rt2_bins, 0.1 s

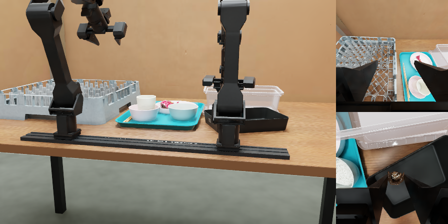R 326 -235 85, 15 -2 -99, -11 -99 0, 34. L 347 241 294, 76 -2 -65, -1 -100 2, 86. Camera -877 -260 319, 95 20 -23, 21 -98 0

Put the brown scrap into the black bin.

0 115 112 120 127 129 127 173 128 128 128 128 128 128 0
